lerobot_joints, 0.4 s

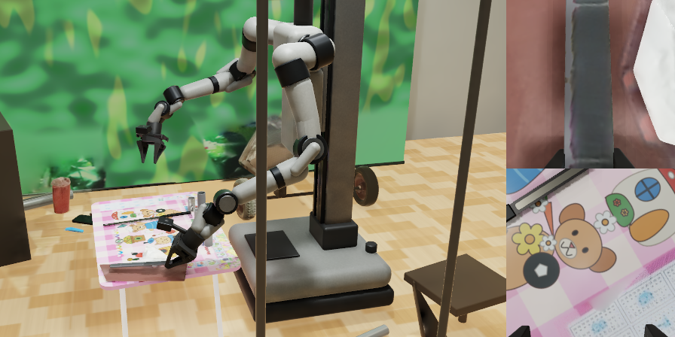R joints -8 50 -18 -106 -1 33 -55, 516 -223 178, 22 45 -86, 89 -45 0, 42. L joints 13 23 0 -89 6 26 -18, 505 269 29, 64 -17 -75, -24 -97 2, 18. Torso joints 329. Base. Camera 623 1759 857, -22 -91 -34, -97 24 0
{"right_j1.pos": -8.1, "right_j2.pos": 50.3, "right_j3.pos": -18.5, "right_j4.pos": -105.6, "right_j5.pos": -0.5, "right_j6.pos": 32.6, "right_j7.pos": -55.3, "right_grip.pos": 47, "left_j1.pos": 12.9, "left_j2.pos": 23.4, "left_j3.pos": -0.3, "left_j4.pos": -88.9, "left_j5.pos": 6.2, "left_j6.pos": 26.4, "left_j7.pos": -17.6, "left_grip.pos": 20, "t1.pos": 328.9, "forward.pos": 0.0, "left.pos": 0.0, "turn_left.pos": 0.0}

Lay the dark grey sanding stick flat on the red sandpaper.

{"right_j1.pos": -8.1, "right_j2.pos": 50.3, "right_j3.pos": -18.5, "right_j4.pos": -105.6, "right_j5.pos": -0.5, "right_j6.pos": 32.6, "right_j7.pos": -55.3, "right_grip.pos": 48, "left_j1.pos": 12.1, "left_j2.pos": 21.4, "left_j3.pos": -0.2, "left_j4.pos": -84.8, "left_j5.pos": 5.3, "left_j6.pos": 23.9, "left_j7.pos": -16.9, "left_grip.pos": 0, "t1.pos": 328.9, "forward.pos": 0.0, "left.pos": 0.0, "turn_left.pos": 0.0}
